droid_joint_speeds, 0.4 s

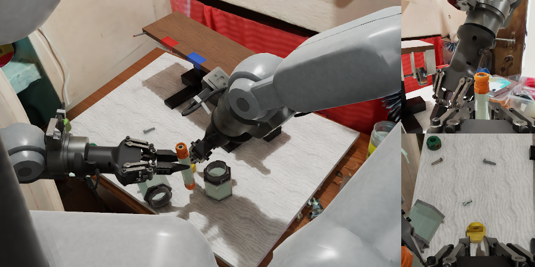R joints 68 50 -117 117 110 -20 -1, 454 -42 83, 27 48 -84, 84 -54 -4, 22. L joints 154 29 -95 -115 -68 -11 20, 381 -40 152, 15 -97 -21, -99 -15 1, 20. Camera -123 -199 736, 69 16 -70, 12 -99 -12

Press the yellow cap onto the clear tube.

[0.01, 0.15, -0.01, -0.04, 0.08, -0.04, 0.03, 0.75, 0.00, 0.00, 0.00, 0.00, 0.00, 0.00, 0.00, 0.92]
